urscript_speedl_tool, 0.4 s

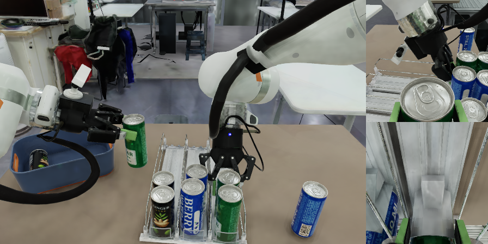R 111 489 507, -4 87 -49, 100 0 -7, 48. L -115 342 564, 95 29 9, 10 0 -100, 53. Camera 558, 1 49 87, 100 -1 0

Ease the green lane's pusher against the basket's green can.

speedl(in_tool([0.093, 0.001, -0.052, 0.00, 0.00, 0.00]), a=5) # right
rq_move(232) # right
speedl(in_tool([0.002, 0.000, 0.005, 0.00, 0.00, 0.00]), a=5) # left
rq_move(215) # left
